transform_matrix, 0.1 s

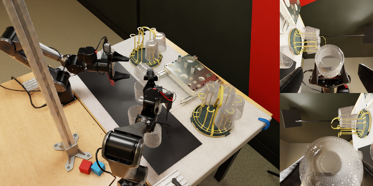R 276 -35 238, 60 80 0, 0 0 -100, 76. L 236 77 238, 71 -71 -1, 2 1 100, 89. Camera -220 -611 969, 41 54 -74, 79 -61 0
right matrix: 0.798 -0.001 0.602 0.276 -0.602 0.003 0.798 -0.035 -0.002 -1.000 0.001 0.238; gripper: 0.076
left matrix: 0.706 0.019 0.708 0.236 0.708 0.008 -0.706 0.077 -0.019 1.000 -0.007 0.238; gripper: 0.089

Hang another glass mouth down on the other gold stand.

right matrix: 0.798 -0.001 0.602 0.276 -0.602 0.002 0.798 -0.035 -0.002 -1.000 0.001 0.238; gripper: 0.034
left matrix: 0.693 -0.003 0.721 0.238 0.721 0.003 -0.693 0.068 -0.001 1.000 0.004 0.239; gripper: 0.090
